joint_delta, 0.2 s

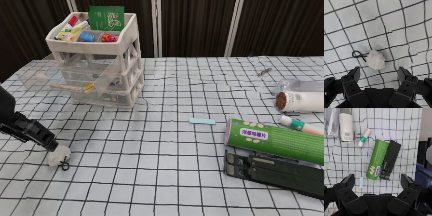R joints -1 -40 0 -153 0 112 45, 332 -252 315, -1 0 -100, -100 1 1, 85. L joints 39 5 -15 -151 153 196 23, 309 302 83, 21 -7 -98, 33 95 0, 70. Camera 78 27 378, 74 2 -67, 0 -100 -3

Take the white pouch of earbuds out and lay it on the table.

L490494505497512501479499
